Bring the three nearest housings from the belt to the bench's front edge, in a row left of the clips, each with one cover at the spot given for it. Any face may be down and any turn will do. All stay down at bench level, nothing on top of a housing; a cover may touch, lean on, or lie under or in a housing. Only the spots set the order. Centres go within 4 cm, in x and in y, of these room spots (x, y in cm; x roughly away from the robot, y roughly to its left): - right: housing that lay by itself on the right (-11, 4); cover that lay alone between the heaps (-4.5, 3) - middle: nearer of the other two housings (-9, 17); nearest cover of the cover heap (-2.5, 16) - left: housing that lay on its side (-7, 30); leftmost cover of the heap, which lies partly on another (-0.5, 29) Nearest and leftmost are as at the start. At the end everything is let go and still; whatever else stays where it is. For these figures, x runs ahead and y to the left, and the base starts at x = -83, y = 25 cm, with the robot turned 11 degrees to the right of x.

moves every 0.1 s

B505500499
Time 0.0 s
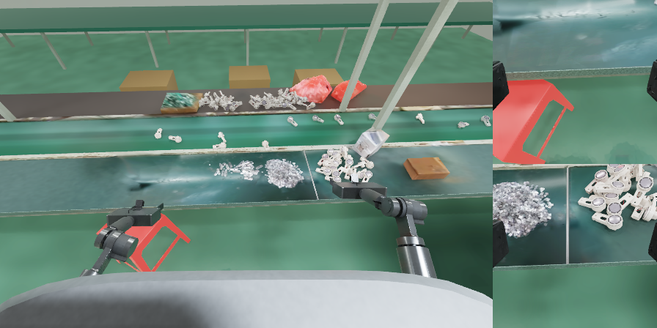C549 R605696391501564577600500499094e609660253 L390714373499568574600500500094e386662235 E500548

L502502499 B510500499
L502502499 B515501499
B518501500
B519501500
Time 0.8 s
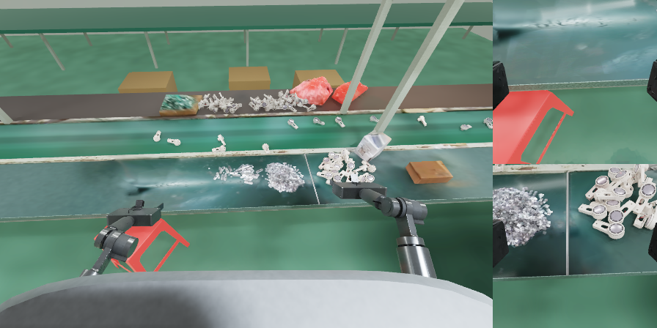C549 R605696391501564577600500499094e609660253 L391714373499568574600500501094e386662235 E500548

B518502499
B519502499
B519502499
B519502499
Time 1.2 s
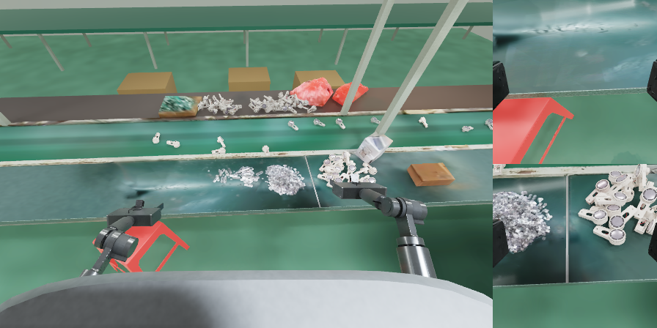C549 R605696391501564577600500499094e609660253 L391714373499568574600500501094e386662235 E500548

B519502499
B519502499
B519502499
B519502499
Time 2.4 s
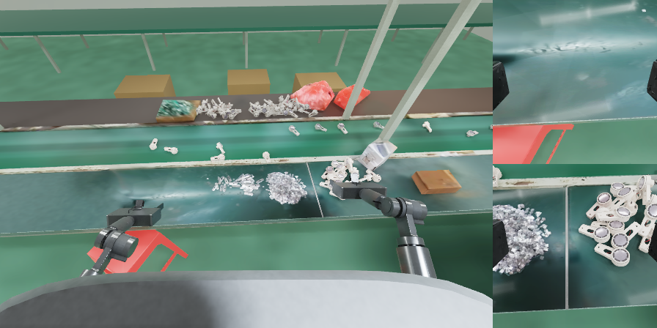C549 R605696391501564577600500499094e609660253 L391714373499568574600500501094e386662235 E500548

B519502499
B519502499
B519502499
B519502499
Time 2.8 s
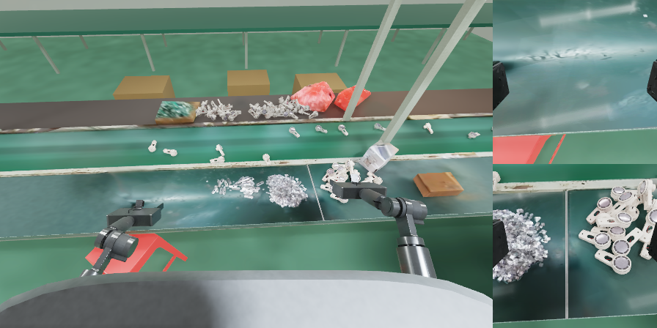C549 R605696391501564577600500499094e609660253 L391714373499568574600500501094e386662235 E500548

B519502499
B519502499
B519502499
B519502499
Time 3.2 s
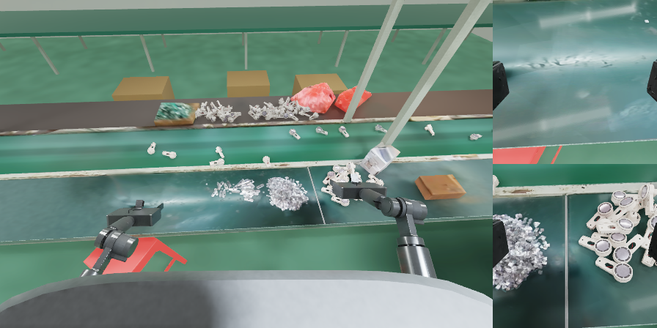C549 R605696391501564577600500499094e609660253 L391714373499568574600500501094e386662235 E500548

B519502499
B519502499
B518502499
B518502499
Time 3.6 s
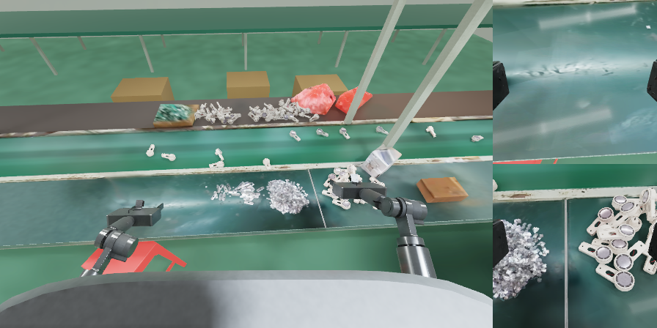C549 R605696391501564577600500499094e609660253 L391714373499568574600500501094e386662235 E500548

B518502499
B519503499
B519503499
B519503499
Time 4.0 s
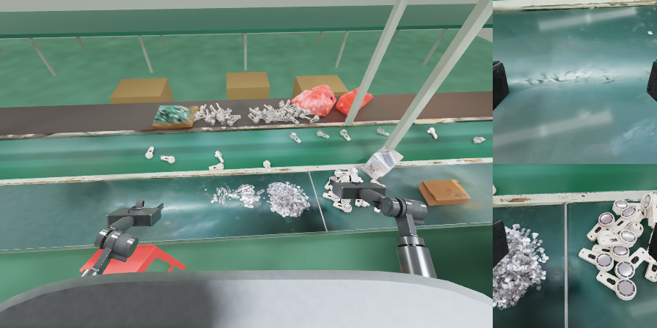C549 R605696391501564577600500499094e609660253 L391714373499568574600500501094e386662235 E500548

B519502499
B519502499
B519502499
B519502500
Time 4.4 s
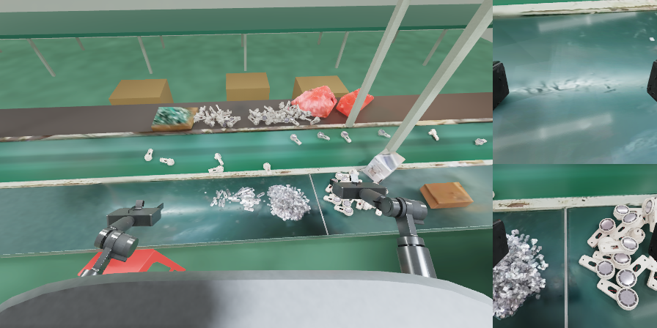C549 R605696391501564577600500499094e609660253 L391714373499568574600500501094e386662235 E500548

B519502499
B519502499
B519502499
B519502499
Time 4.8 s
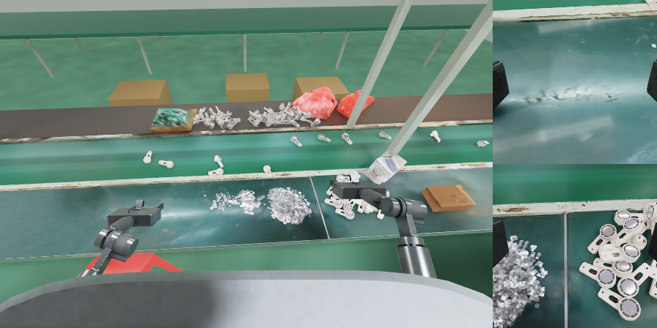C549 R605696391501564577600500499094e609660253 L391714373499568574600500501094e386662235 E500548

B518502499
B518502499
B518502499
B519502499
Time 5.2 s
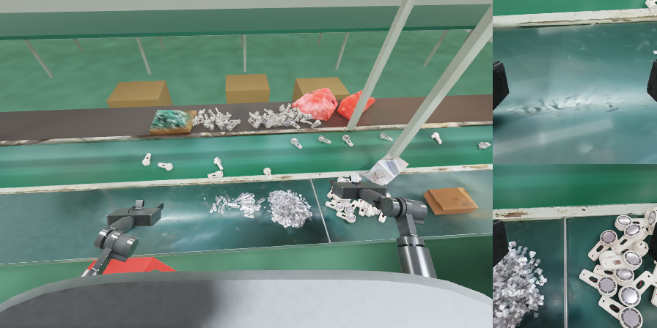C549 R605696391501564577600500499094e609660253 L391714373499568574600500501094e386662235 E500548

B519502499
B519503499
B519503499
B519503499
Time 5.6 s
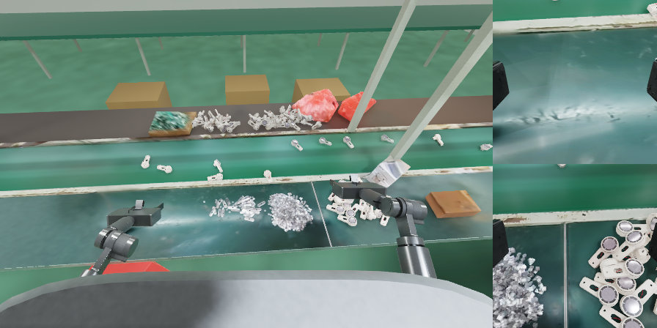C549 R605696391501564577600500499094e609660253 L391714373499568574600500501094e386662235 E500548

B519502499
B519502499
B519502499
B519502499
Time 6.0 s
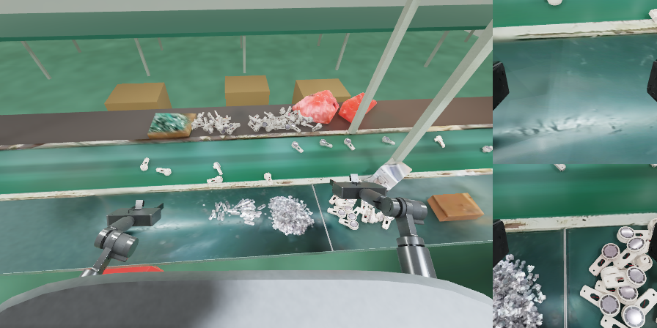C549 R605696391501564577600500499094e609660253 L391714373499568574600500501094e386662235 E500548

B519502499
B518502499
B518502499
B518502499
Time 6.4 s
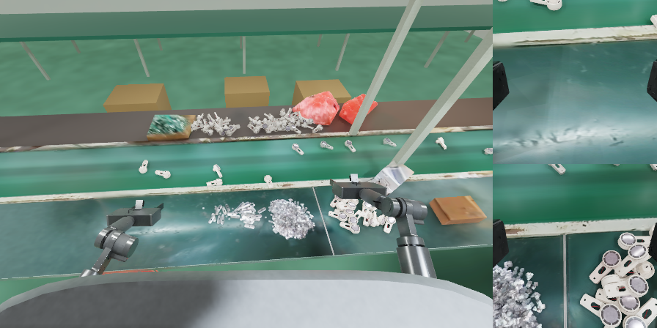C549 R605696391501564577600500499094e609660253 L391714373499568574600500501094e386662235 E500548

B519502499
B519502499
B519502499
B519502499
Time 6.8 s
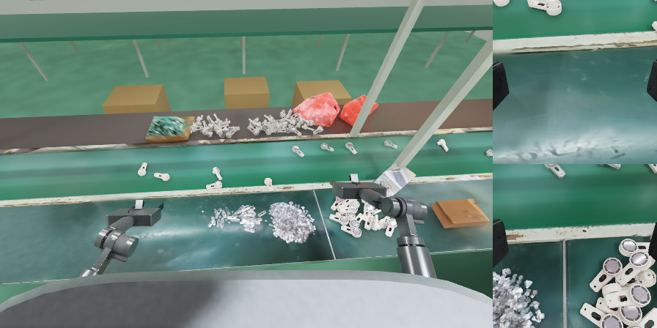C549 R605696391501564577600500499094e609660253 L391714373499568574600500501094e386662235 E500548

B519502499
B519502499
B519503499
B519503499
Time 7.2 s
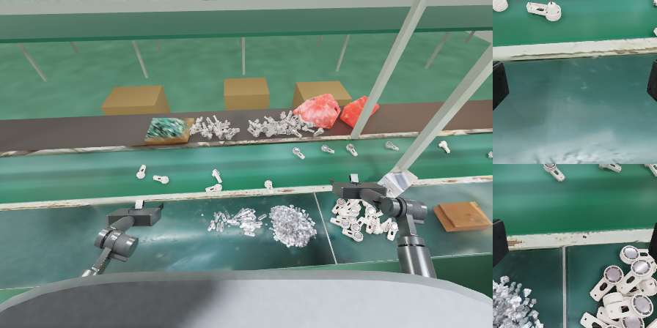C549 R605696391501564577600500499094e609660253 L391714373499568574600500501094e386662235 E500548

B519503499
B519502499
B518502499
B518502499
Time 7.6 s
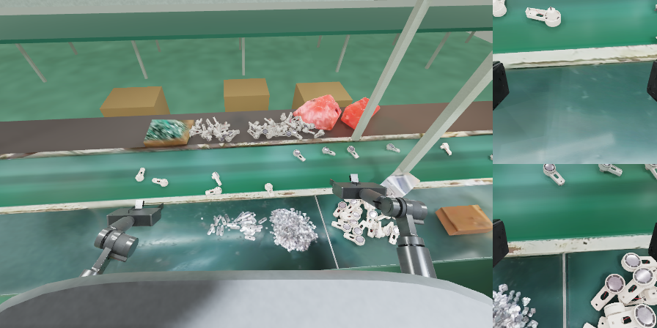C549 R605696391501564577600500499094e609660253 L391714373499568574600500501094e386662235 E500548

B518502499
B519502499
B519502499
B519502499
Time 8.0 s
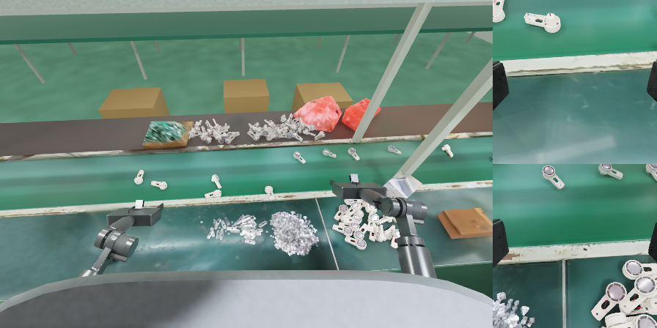C549 R605696391501564577600500499094e609660253 L391714373499568574600500501094e386662235 E500548

B519502499
B519502499
B519502499
B519502499
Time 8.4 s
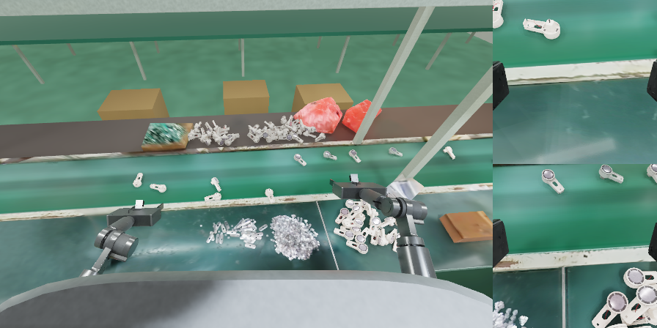C549 R605696391501564577600500499094e609660253 L391714373499568574600500501094e386662235 E500548

B519502500
B519502499
B518502499
B518503499
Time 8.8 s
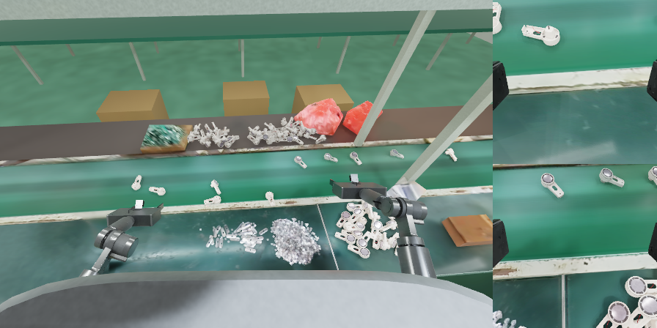C549 R605696391501564577600500499094e609660253 L391714373499568574600500501094e386662235 E500548

B518503499
B519503499
B519502499
B519502499
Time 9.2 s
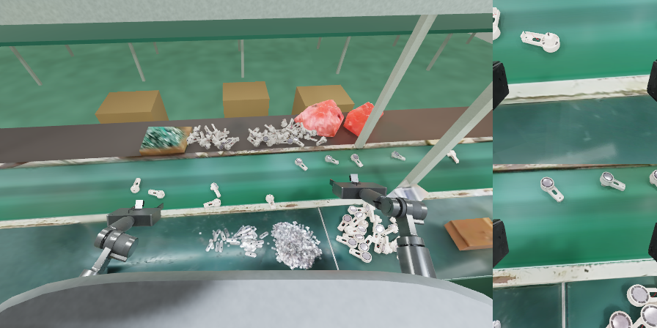C549 R605696391501564577600500499094e609660253 L391714373499568574600500501094e386662235 E500548

B519502499
B519502499
B519502499
B519502499
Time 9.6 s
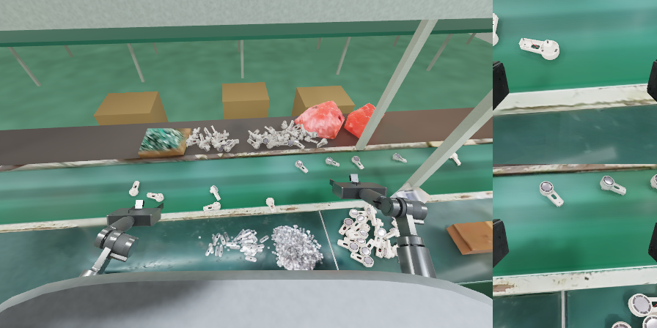C549 R605696391501564577600500499094e609660253 L391714373499568574600500501094e386662235 E500548

B519502499
B519502499
B518502499
B518502499
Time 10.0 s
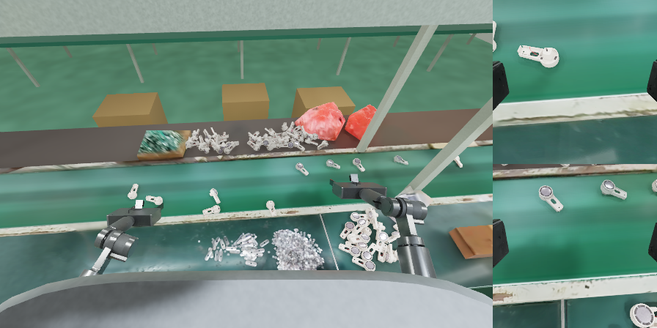C549 R605696391501564577600500499094e609660253 L391714373499568574600500501094e386662235 E500548

B518502499
B519502499
B519502499
B519502499
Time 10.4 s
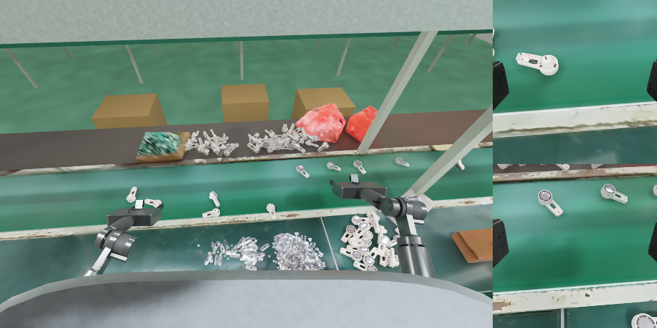C549 R605696391501564577600500499094e609660252 L391714373499568574600500501094e386662235 E500548

B514502500
B509502500
hold
hold
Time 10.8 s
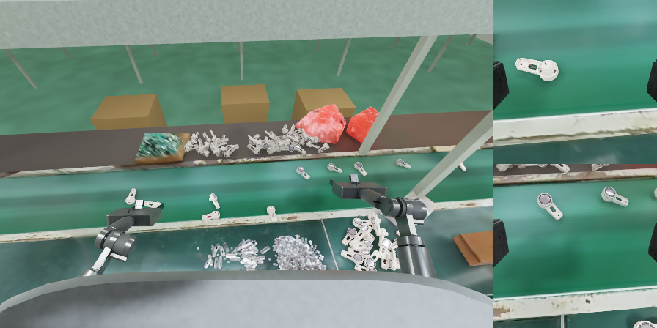C549 R605696391501564577600500499094e609660253 L391714373499568574600500501094e386662235 E500548

hold
hold
R489502499499499500460 L509500501499499500460
R479505498499499500460 L519500503498498500460
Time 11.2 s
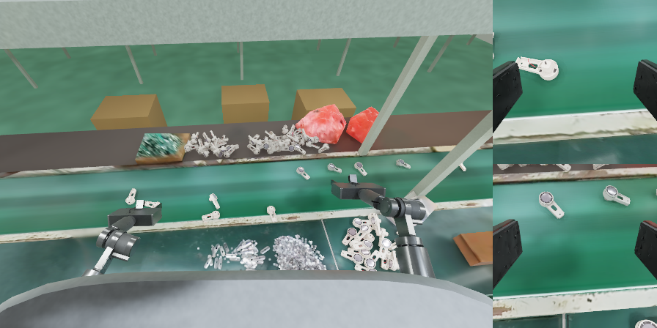C549 R603697391500565576600500499067e607660253 L392714373498568573600501502067e390662237 E500548

R462510497497498500471 L536500505494496499472
R449513496495496499487 L548500507491495498488
R442513495494494499495 L555499509489493497494
R441514495493494500500 L556498509488491497500
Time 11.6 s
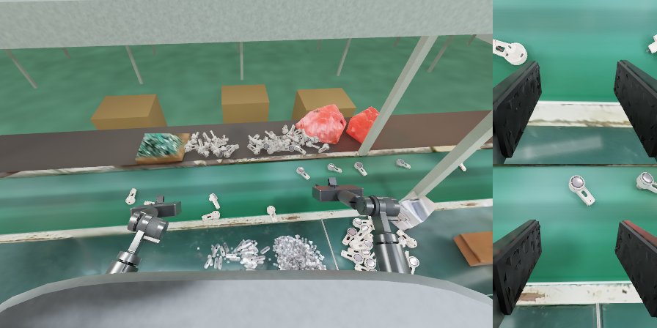C549 R581702389496570571600499506048e596660256 L412716375494579562599499512048e409661248 E500548

R440514495492494500500 L557498509487491497500e534487545
R441513495492493499500 L557498509487491498500e523483550
R441513496493494499500 L555498509487493499500
R441513496494494499500 L555499508487492498500
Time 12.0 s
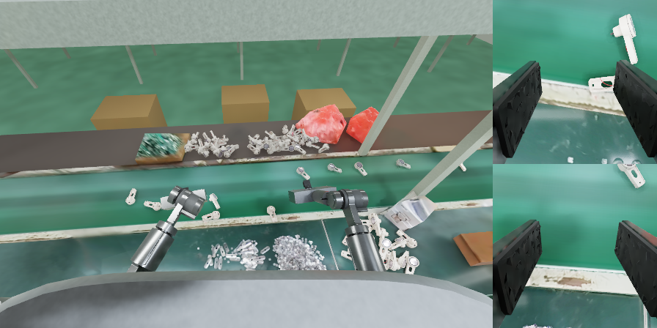C549 R556709386491578562599499515048e583657262 L437716378490590543597499525047e424653268 E500548

R442513495494495500500 L555498509490493498500
R444512496495496500500 L553496510492494498500e512472546
R457509497497497500500 L540497507495497499500e500479537
R471505498 L526498505
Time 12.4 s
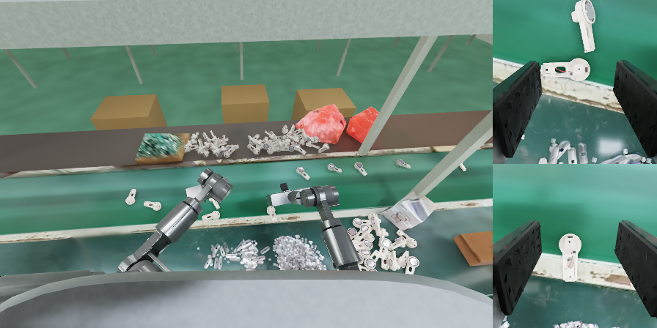C549 R535714384488582556598500520048e572654266 L457715382489594533595500532047e432643284 E500548

R486502499 L512498503
R496500500e503500503 L503499501e497498505
Re506500503 Le496499504
hold
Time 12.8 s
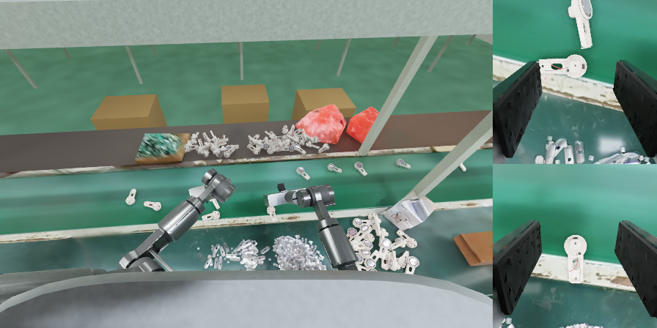C549 R533714385488582556598500520048e572654267 L459716381489594533595500532047e432642286 E500548

hold
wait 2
R500507500e500507501 L500507500e500505502
R500514500e500514501 L500513500e500512502
R500517500e500518501 L500517500e501517502
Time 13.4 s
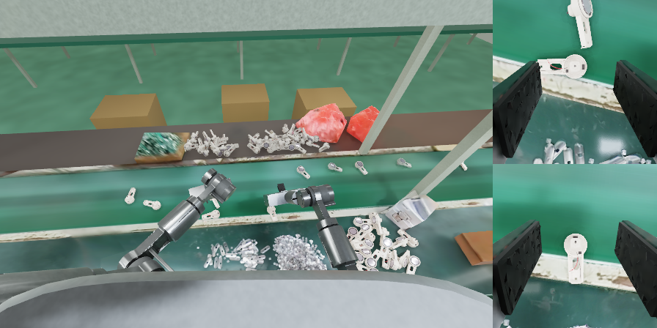C549 R533714385488582556598500520048e572653267 L459716382489594533595500532047e432641286 E500548

R500517500e500518501 L500518500e501517502
R500518500e500518501 L500518500e501517502
R500518500e500518501 L500518500e501517502
R500518500e500518501 L500518500e501517501
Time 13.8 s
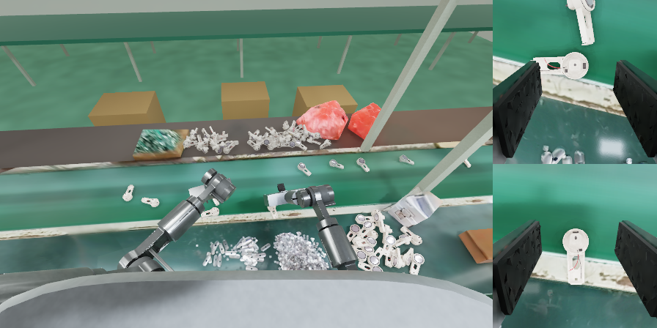C549 R533714384488582556598500520048e572653267 L459716382489594533595500532047e432641286 E500548

R500517500e500518501 L500518500e500517502
R500517500e499518501 L500518500e500517502
R500518500e499518501 L500517500e501517501
R500518500e500518501 L500517500e501517501
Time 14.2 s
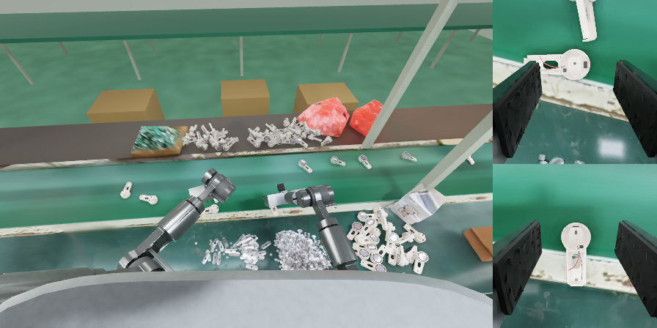C549 R533714384488582556598500520048e572653267 L459716382489594533595500532047e432641286 E500548

R500517500e500518501 L500518500e501517502
R500511500e499512501 L500512500e500511502
R500506500e500506501 L500506500e501505502
R500503500e499504501 L500503500e501503501
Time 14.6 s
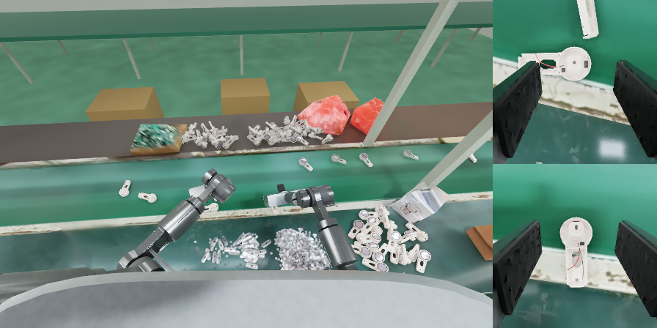C549 R533715384488582556598500520048e572654267 L459716382489594533595500532047e432642286 E500548

R500503500e499505501 L500503500e501504501
R500502500e499506501 L500503500e501505502
R500503500e500505501 L500504499e500504502
R500503500e500504501 L500503500e501503502
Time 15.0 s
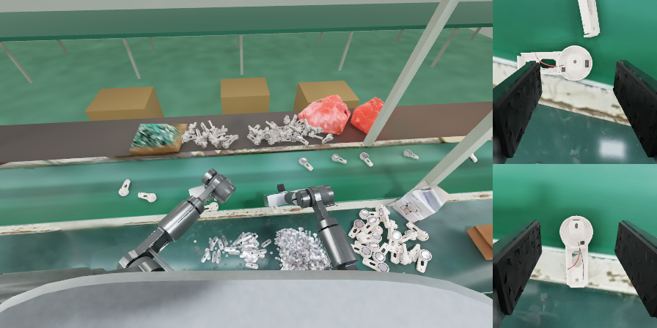C549 R533715384488582556598500520048e572654267 L459716382489594533595500532047e432642286 E500548

R500503500e499505501 L500503500e501504501
R500502500e499506501 L500503500e501505501
R500503500e499504501 L500504500e501504502
R500503500e499504501 L500502500e501503502
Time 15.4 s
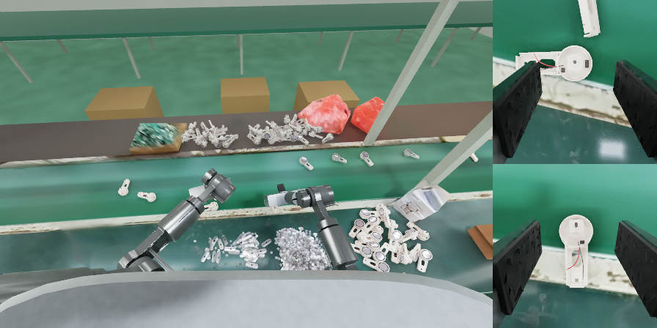C549 R533715384488582556598500520048e572654267 L459716382489594533595500532047e432642286 E500548

R500503500e499504501 L500502500e501504501
R500502500e499505501 L500503500e501505501
R500502500e499506501 L500503500e500506502
R500504500e500505501 L500504500e500504502
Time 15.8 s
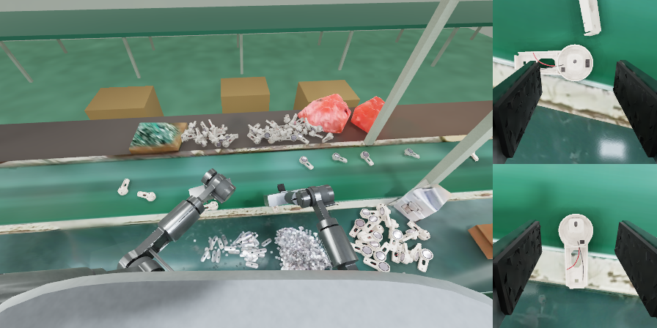C549 R533715384488582556598500520048e572654267 L459716382489594533595500532047e432642286 E500548

R500503500e500504501 L499503500e501503501
R500503500e499505501 L500503500e501504501
R500502500e499506501 L500503500e501505502
R500502501e500503501 L500502500e501503501
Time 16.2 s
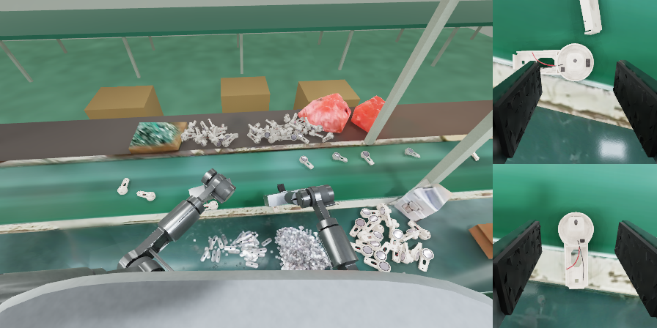C549 R533715384488582556598500520048e572653267 L459716382489594533595500532047e432641286 E500548

Re500501501 Le501500502
Re499502500 Le501501502
Re499502500 Le500501501
Re500502500 Le501501502
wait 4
R499507503500498500500 L499508502499500500500
R498515507500497500500 L498515504
R497523512500496499500 L497522506
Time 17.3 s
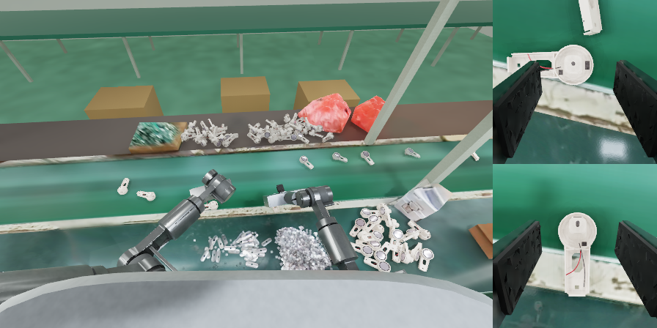C549 R532719386487582555597500523048e573653270 L459720383489594532595500532047e431640288 E500548

R496529516500495499500 L496528508500501499500e481495519
R497525514 L497523507e480494520
R498517512 L497516507
R498510509 L498512505
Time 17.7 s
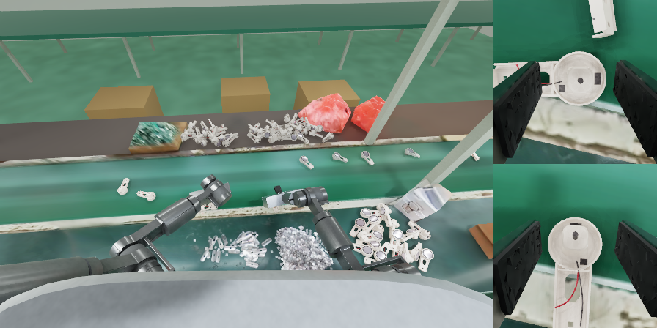C549 R531729392486582555596499527048e574650277 L456729386490594532595500531047e425638294 E500548

R499507506 L499508503
R499503503500500500464 L500503502500500500465e494496509
R499500501500500500464e505500503 L500501501500500500465e494497507
R500500500500500500484e505501502 L500501500500500500484
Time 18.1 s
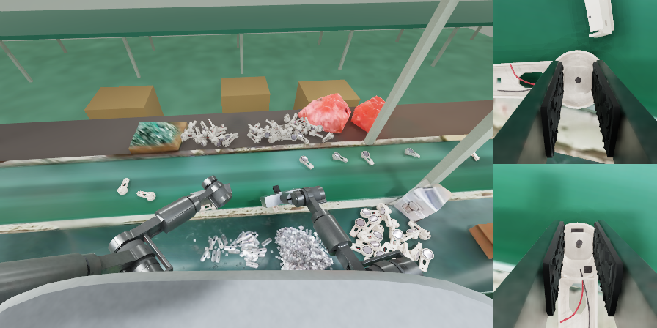C549 R530730393485582555596500527018e574649279 L457731386490594532595499531018e424637296 E500548

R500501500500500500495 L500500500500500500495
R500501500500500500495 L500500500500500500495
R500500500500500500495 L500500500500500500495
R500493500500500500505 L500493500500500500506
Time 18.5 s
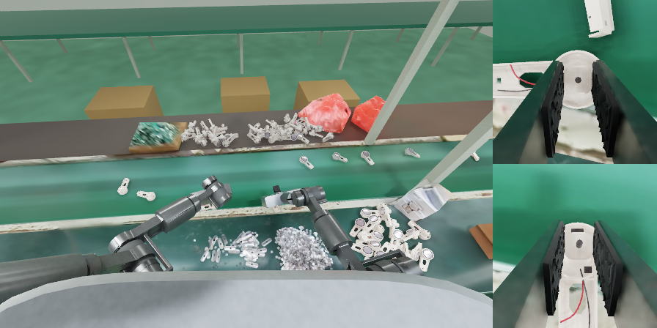C549 R530729393485582555596500527017e574649279 L457730386490594532595499531017e424637296 E500548

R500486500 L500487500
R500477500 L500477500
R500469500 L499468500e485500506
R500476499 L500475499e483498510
